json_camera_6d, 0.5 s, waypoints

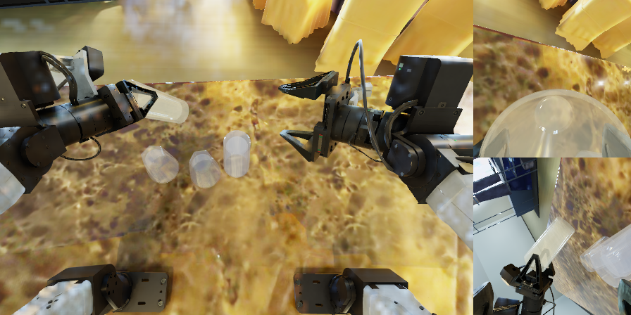R 91 -81 399, -77 -30 56, 13 78 61, 87. L -192 -112 446, 41 -44 80, 84 -17 -52, 64. Camera 544, 1 -40 -92
{"right": {"position": [0.091, -0.081, 0.399], "rotation": [0.619, -0.544, 0.567, 0.133, 0.784, 0.607], "gripper": 0.087}, "left": {"position": [-0.192, -0.112, 0.446], "rotation": [-0.364, -0.881, -0.301, 0.838, -0.169, -0.519], "gripper": 0.064}}

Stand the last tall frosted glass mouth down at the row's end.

{"right": {"position": [0.114, -0.106, 0.385], "rotation": [0.524, -0.754, 0.396, 0.002, 0.466, 0.885], "gripper": 0.096}, "left": {"position": [-0.124, -0.150, 0.401], "rotation": [-0.567, -0.809, -0.153, 0.488, -0.180, -0.854], "gripper": 0.057}}
